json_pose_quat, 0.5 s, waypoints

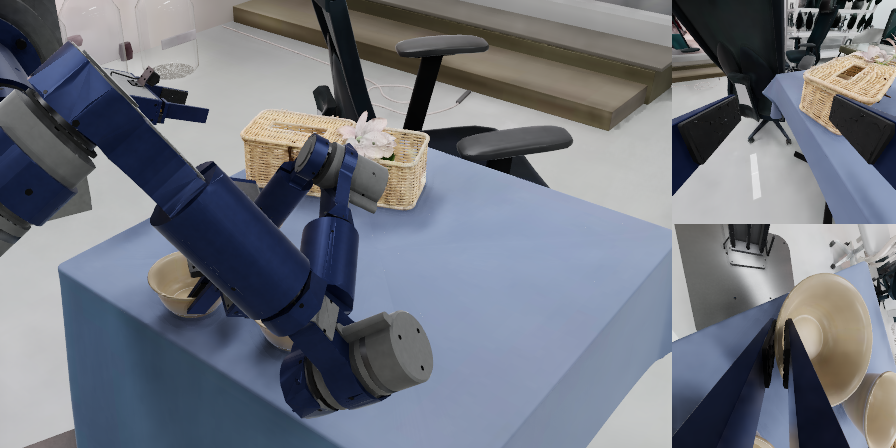R 218 -57 46, -35 44 -83, 17 90 40, 6. L 390 400 120, 93 2 -37, 2 -100 1, 86. Camera -56 -904 715, 42 74 -53, 87 -50 0
{"right": {"position": [0.218, -0.057, 0.046], "rotation": [0.192, -0.043, -0.955, -0.220], "gripper": 0.006}, "left": {"position": [0.390, 0.400, 0.120], "rotation": [0.001, -0.828, -0.013, -0.561], "gripper": 0.086}}

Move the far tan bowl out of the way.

{"right": {"position": [0.216, -0.056, 0.037], "rotation": [0.193, -0.040, -0.956, -0.219], "gripper": 0.000}}
